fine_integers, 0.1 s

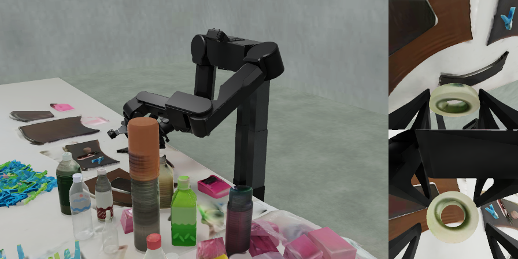R 524 -48 156, 85 -16 -49, 3 -93 36, 85. L 568 -44 161, -13 -36 -92, 3 -93 36, 65. Base. Camera 1202 1429 800, -50 -80 -34, -85 53 0
52449,-4838,15650,24651,2868,13777,8487,56783,-4383,16144,27659,20,-1916,6462,0,0,0

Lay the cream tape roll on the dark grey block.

52374,-4818,15490,24752,2860,13677,7571,56783,-4383,16144,27664,32,-1938,5388,-1,-2,-2
